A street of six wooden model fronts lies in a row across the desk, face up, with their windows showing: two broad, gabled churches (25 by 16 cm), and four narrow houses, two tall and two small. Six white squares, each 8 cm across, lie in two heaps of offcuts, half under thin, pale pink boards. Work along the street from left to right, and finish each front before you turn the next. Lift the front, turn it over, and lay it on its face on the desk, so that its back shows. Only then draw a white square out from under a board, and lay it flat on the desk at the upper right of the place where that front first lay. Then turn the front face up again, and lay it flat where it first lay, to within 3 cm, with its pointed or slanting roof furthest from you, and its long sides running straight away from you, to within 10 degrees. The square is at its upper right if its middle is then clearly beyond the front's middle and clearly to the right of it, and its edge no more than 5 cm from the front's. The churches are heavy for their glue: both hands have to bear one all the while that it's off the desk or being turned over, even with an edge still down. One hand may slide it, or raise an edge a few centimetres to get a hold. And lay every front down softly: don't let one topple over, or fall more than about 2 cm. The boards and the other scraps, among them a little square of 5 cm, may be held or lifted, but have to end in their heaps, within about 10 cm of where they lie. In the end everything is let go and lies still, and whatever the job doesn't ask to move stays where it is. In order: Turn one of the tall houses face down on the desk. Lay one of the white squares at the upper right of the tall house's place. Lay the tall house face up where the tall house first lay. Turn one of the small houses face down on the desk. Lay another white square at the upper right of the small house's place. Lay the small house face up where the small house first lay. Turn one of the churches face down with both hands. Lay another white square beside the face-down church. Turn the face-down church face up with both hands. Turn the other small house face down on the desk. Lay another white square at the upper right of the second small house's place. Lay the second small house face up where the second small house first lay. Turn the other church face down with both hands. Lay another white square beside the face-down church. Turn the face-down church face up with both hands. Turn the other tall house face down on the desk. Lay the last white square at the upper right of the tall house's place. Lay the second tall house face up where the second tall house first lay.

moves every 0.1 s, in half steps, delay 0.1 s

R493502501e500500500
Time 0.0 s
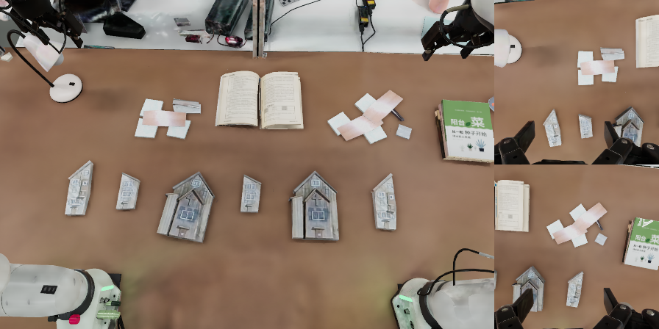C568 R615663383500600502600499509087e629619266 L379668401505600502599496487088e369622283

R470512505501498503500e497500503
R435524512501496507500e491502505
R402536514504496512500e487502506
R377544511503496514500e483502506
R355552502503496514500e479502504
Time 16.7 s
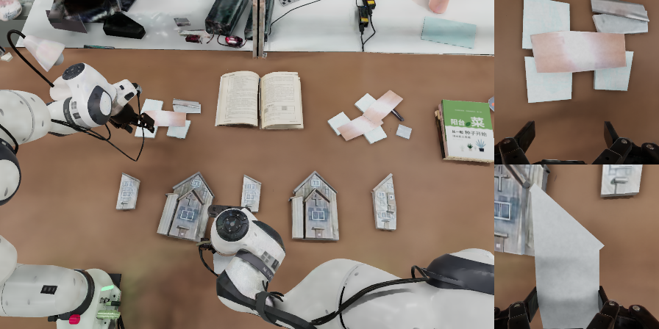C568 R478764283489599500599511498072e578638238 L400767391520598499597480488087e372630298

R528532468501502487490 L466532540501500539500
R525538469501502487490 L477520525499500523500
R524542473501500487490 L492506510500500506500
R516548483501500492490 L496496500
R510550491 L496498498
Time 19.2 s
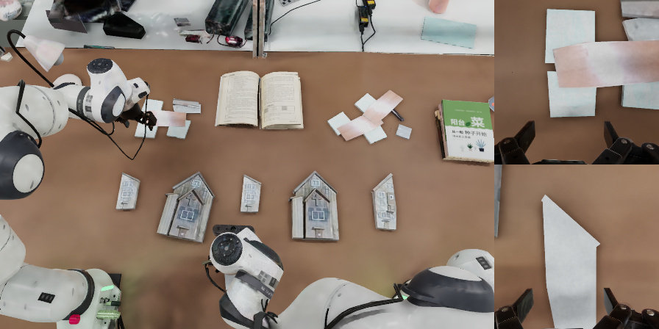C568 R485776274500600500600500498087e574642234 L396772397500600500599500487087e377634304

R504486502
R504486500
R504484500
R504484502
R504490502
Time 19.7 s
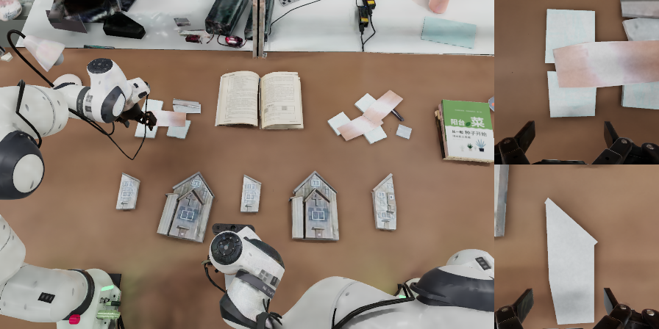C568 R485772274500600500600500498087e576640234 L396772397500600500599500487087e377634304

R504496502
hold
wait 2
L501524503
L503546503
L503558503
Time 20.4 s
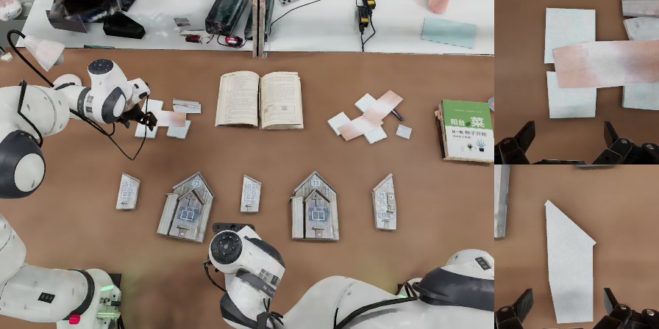C568 R485771274500600500600500498087e577639234 L396775397500600500599500487087e378635305

L501550503
L502532501
L500526500
L499516502
L499512502
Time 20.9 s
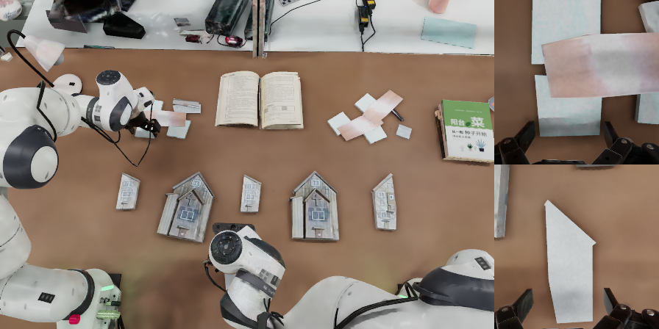C568 R486771274500600500600500498087e577639234 L396786397500600500599500487087e379641311

L502506501
hold
L502500501502500501460
L500498500502500501460
L499500497499500502460
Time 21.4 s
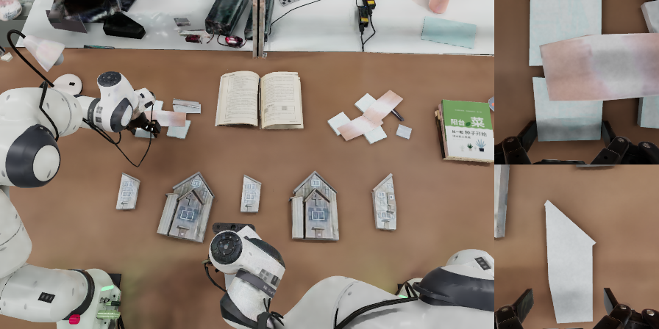C568 R486771274500600500600500498087e577639234 L396787397500600500599500487080e379642312

L499500497499500502460
L499492497488500502460
L499484497477500504460
L501474503466500504490
L504472506464500503490
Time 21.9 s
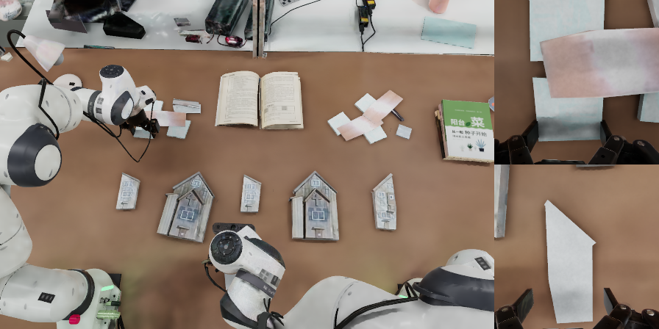C568 R486771274500600500600500498087e577639234 L395784396498599489599501487077e379644313

L503476497462500504490
L501478492462500504490
L502482479466500504490
L499482471471500501490
L496488457485500500490
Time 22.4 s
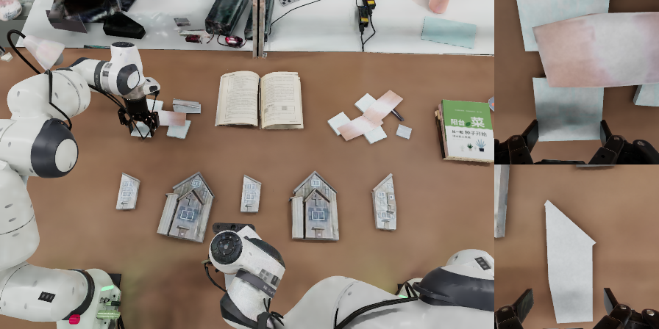C568 R486771274500600500600500498087e577639234 L395779392493590457599501487077e380653320

L495494453
L499500465
L500486474
L499476476
L498456473
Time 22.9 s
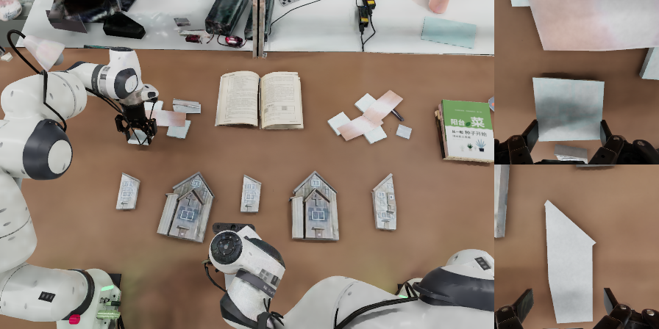C568 R486771274500600500600500498087e577639234 L394777383493588453599501487077e379649318

L500442485
L501462498
L501490498
L503510499
L503504503
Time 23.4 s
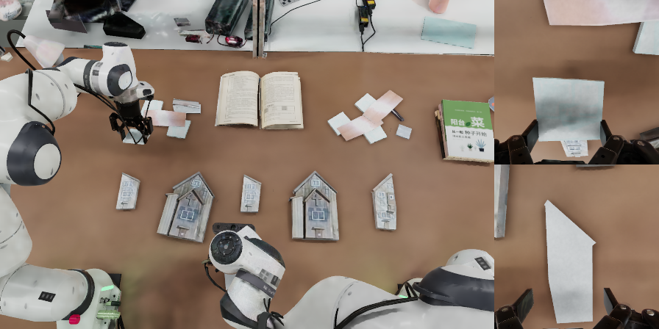C568 R486771274500600500600500498087e577639234 L393769380493588453599501487077e378643313

L503496503
hold
hold
hold
hold
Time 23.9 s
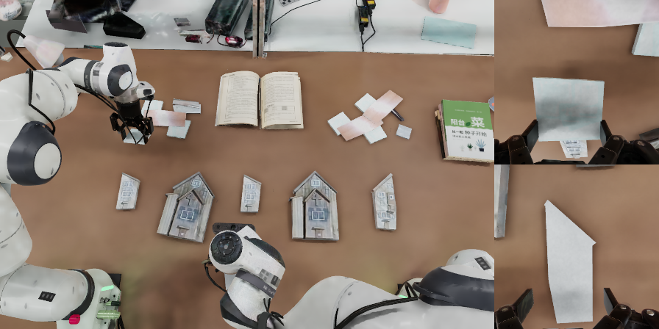C568 R486771274500600500600500498087e577639234 L394769380493588453599500487077e378642312

hold
L481504488509498499490
L464506477518498499490
L450506465522496498490
L453506466522496498490
L458510470522498498490
L458510470522498498490
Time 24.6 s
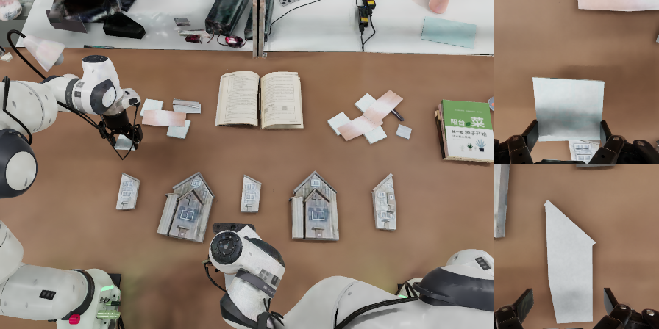C568 R486771274500600500600500498087e577639234 L385770374496595468600501491077e374633302

L456506469522498498490
L456506471522498500490
L456508469522496500490
L458510470522496498490
L457518472522498498490
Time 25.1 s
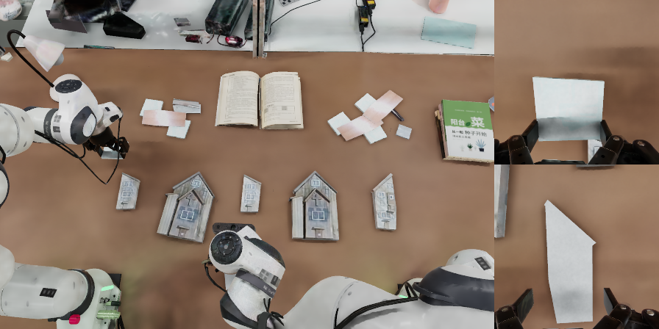C568 R486771274500600500600500498087e577639234 L374772367498599487600501495077e370625290

L460524475520498497490
L476538484513498499490
L487546490507500499490
L497544501
L498538504
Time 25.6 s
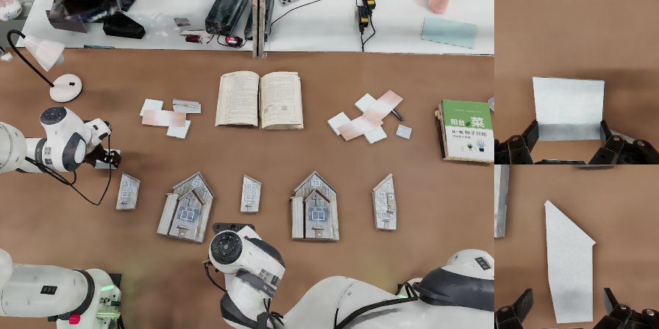C568 R486771274500600500600500498087e577639234 L366780362500600500600500497077e367624288

L500524504
L500520504
L498516504
L498512504
L501506503
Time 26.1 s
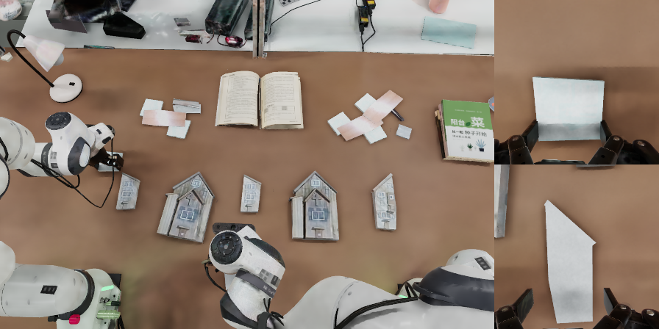C568 R486771274500600500600500498087e577639234 L366786362500600500600500496077e368627294

hold
L499502502500500500514
L499502502500500500511
L499502502500500500511
L499500502500500500505
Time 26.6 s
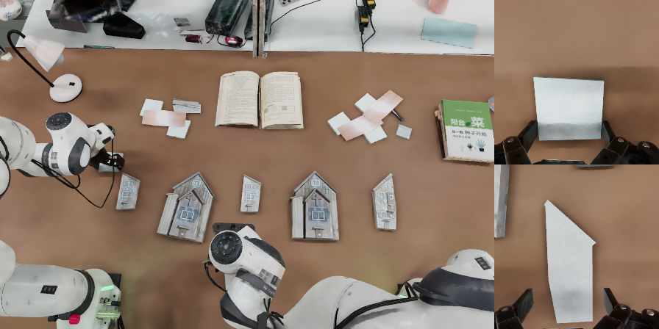C568 R486771274500600500600500498087e577639234 L366787362500600500600500496085e367627293

L499456502
L499410502
L500424496
L499476491
L500520496
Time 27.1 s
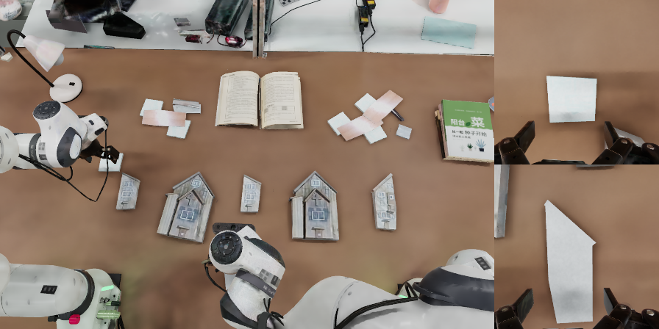C568 R486771274500600500600500498087e577639234 L366774362500600500600500497088e367622283

L499508502
L499492502
L499494497
hold
hold
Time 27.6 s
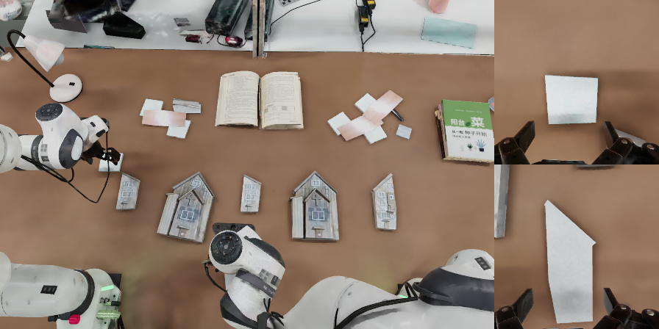C568 R486771274500600500600500498087e577639234 L366775362500600500600500496088e367623285

hold
hold
R500522500
R499544502
R497558503
R492554503
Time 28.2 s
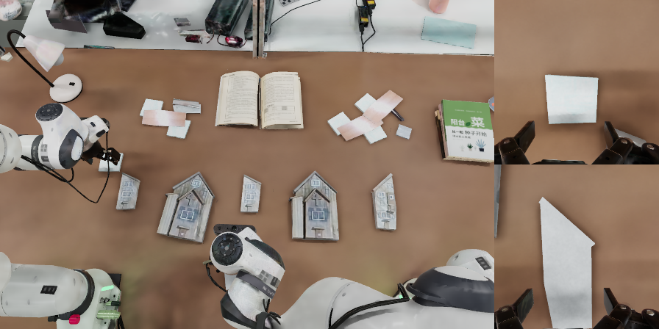C568 R486777274501600500600499498087e575641234 L366775362500600500600500496088e367622285

R494536500
R494528500
R496520498
R496516500
R496510500
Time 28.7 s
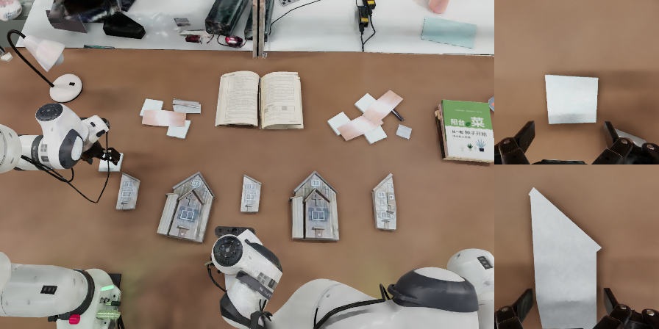C568 R486785274501600500600499498087e570646234 L366775362500600500600500496088e367622285

R496506500
R496504498500500500460
R498504499500500500460
R497504501500500500460
R498502499500500500460
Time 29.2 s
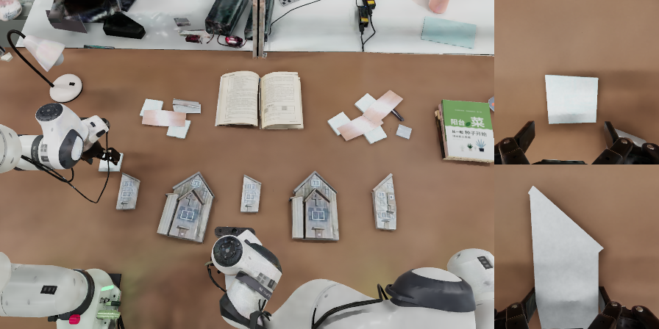C568 R486786274501600500600499498074e570647234 L366775362500600500600500496088e367622285

R498500499500500500460
R500500500500500500460
R500482500500500500460
R500464500
R497438507499500502490
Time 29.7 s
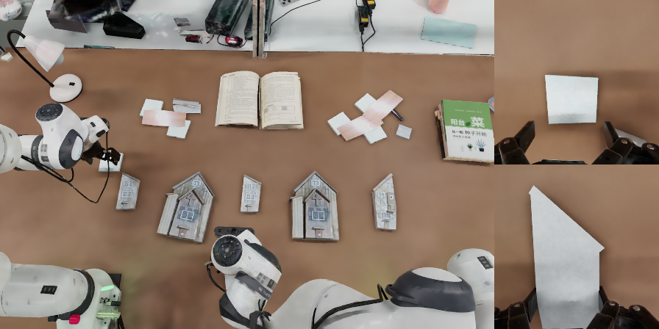C568 R485784274500600500600500498072e570646234 L366775362500600500600500496088e367622285

R494428515498500504490
R498440516
R489452526501500507490 L517490494499500487500
R479456537502500512490 L534478490500500472500
R483466532500500511490 L532478491500500474500
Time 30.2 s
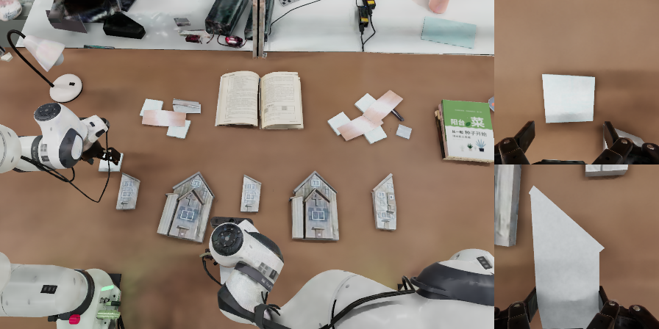C568 R482769279495600500600505498072e576639236 L369774362506600500600494497088e367622284

R484470528499500508490 L532480489500500474500
R479474530500500511490 L543478489500500468500
R474468537501500513490 L551468491501500460500
R477466540499498513490 L546466488501500460500
R475466535499498513490 L547472491501500461500
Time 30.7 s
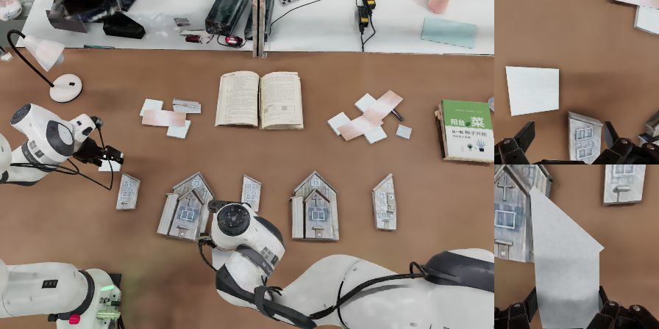C568 R476761289485599500599515497072e578638240 L379767358534594499594466497088e366620278

R473468534499500513490 L547472491501500461500
R476470538501500513490 L545470490501500461500
R475468535501498513490 L544466492501498461500
R475466535499498513490 L544468492501498461500
R475466535499500513490 L547470491502500462500
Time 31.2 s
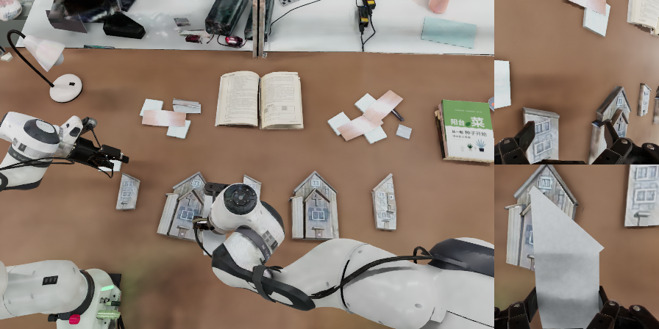C568 R469753299473596501596527498072e578637245 L391759355565576499576435498088e364620277

R474466537498500514490 L544472492502500462500
R474468537498498514490 L542472491500498463500
R474468537498498514490 L542470493500498463500
R473466539500500515490 L543470494501500461500
R472468536501500518490 L543472494501500461500
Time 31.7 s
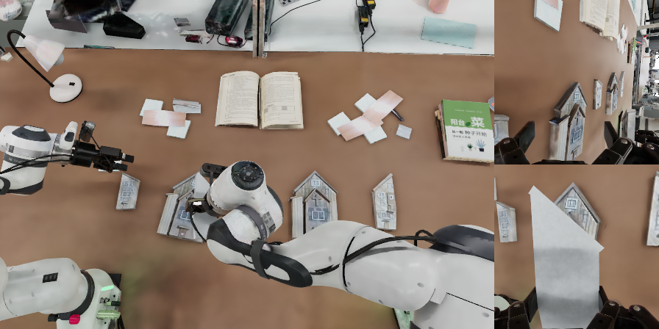C568 R462745309461592500592539498072e578637250 L403750351587550499550413499088e362621281

R472470536501500520490 L541472495502498462500
R472470538500498526490 L542470493502498464500
R470468537501498530490 L542470491500498463500
R471468536501500535490 L542472493500500463500
R469468533500498537490 L541472495501498461500
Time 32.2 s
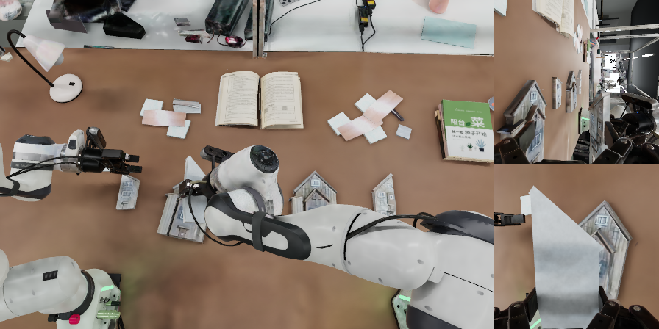C568 R455737319442581501581558498072e579637257 L415742347598517499517402500088e358626290

R470470531499498539490 L541470495501498461500
R471472534499498539490 L543470494502498462500
R471474534502500538490 L543472496502498464500
R468472530502500538490 L541472495500498463500
R466472531501500539490 L539470494500498463500
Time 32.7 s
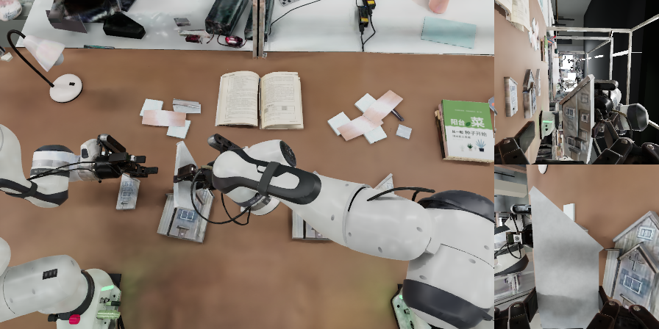C568 R447730328418557500557582498072e579639265 L426733344598483499483402500088e354634302

R463474533501500539490 L541470495501498461500
R467490523503500525490 L542478502500498478500
R471502508503500510490 L541486506500498494500
R474500496 L532484506
R486496498 L526486504
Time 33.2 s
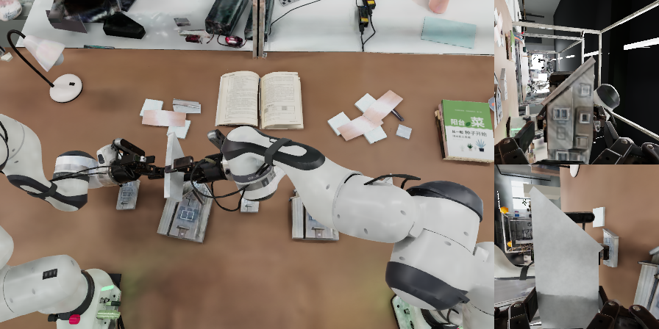C568 R439727333407538500538593499072e577644271 L437727342593463499463407501088e354641310

R497496503 L522496505
L517496505
L515494506
L511496505
L513496505
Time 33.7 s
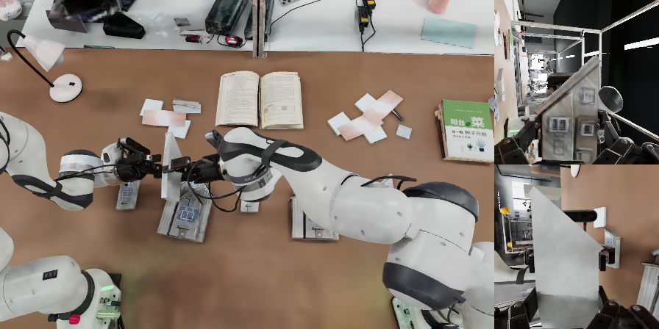C568 R438727333407538501538593499072e576645271 L441725342593463499463407501088e356639308

L514496503
L515494506
L509496506502498501460
L504500506502498501460
L500502504500498500460
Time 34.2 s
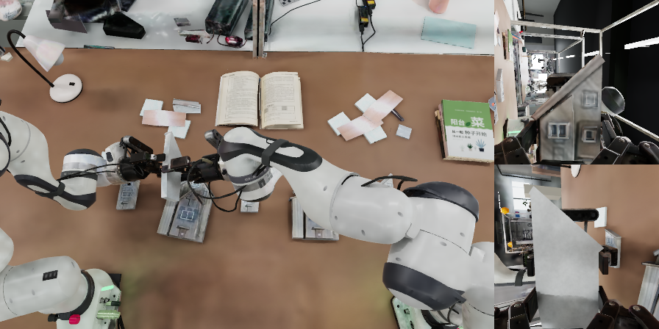C568 R438727333407538501538593499072e576645271 L444724342593463499463407501079e358638308

L500502504500498500460
L500500504500498500460
L500500504500498500460
L500502504500498500460
hold
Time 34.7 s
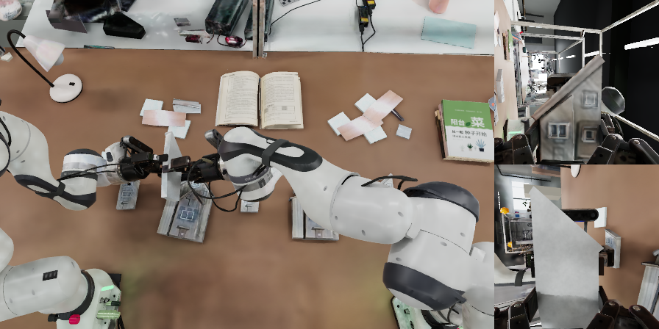C568 R438727334407538501538593499072e576645271 L444724342593463499463407500072e358638308

hold
R501500498499500502515
R501500498499500502515
R501500498499500502515
R501500503500500500510
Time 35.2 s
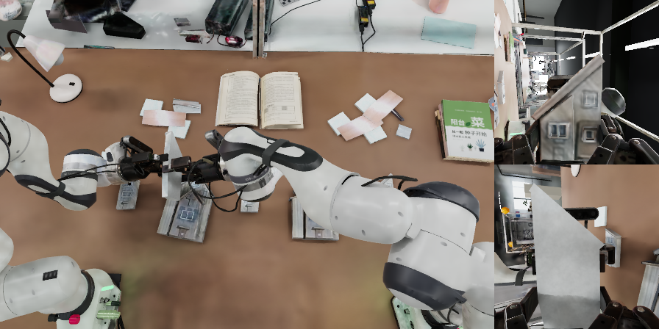C568 R438727333407537500537593499081e576645271 L444725343593464500464407500072e357638308

R512498503 L487502495
R523494503 L471508497
R537486500 L451518499500500506490
R541482499 L446522500500500515490
R544484498 L447520498501502524490
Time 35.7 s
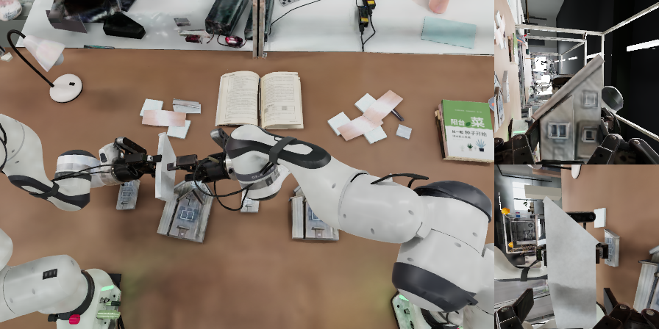C568 R443725334407537501537593499087e579641270 L437728343594467501467406500072e355638307

R544486498 L450518497500502526490
R526492500 L450520497500502528490
R509498499 L448524496499500530490
R498504499 L450522497500500532490
R497504501 L450518497500500532490
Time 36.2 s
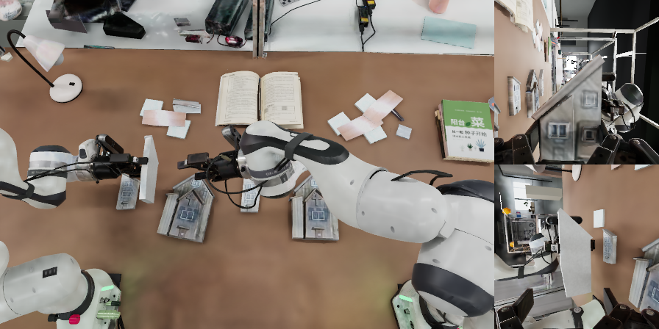C568 R450722333407537500537593499087e584636269 L423734344600492500492400500072e354631297

L450522497500502532490
L448522496499502530490
L448522496499500530490
L450522497501500530490
L450522497500500532490
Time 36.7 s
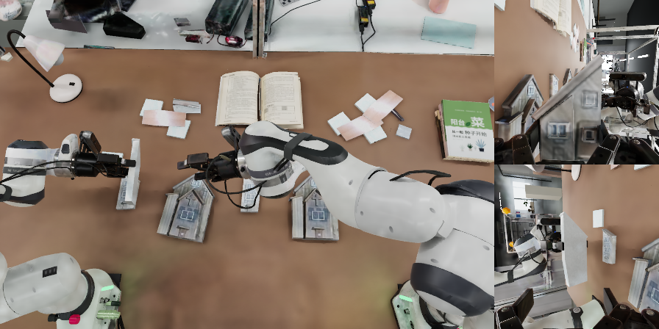C568 R450722333407537500537593499087e584637269 L409741344598521500521402500072e357624285

L449520499498500532490
L448522496500500532490
L448522496501500530490
L450522497499500530490
L447524498498500532490
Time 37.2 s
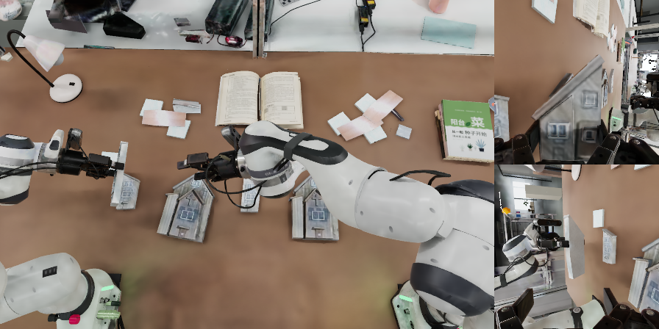C568 R450722333407537500537593499087e584637269 L395748344587549500549413500072e360619275

L447522498500500532490
L450520497500500532490
L450522497500500532490
L449524499500500532490
L449524499499500530490
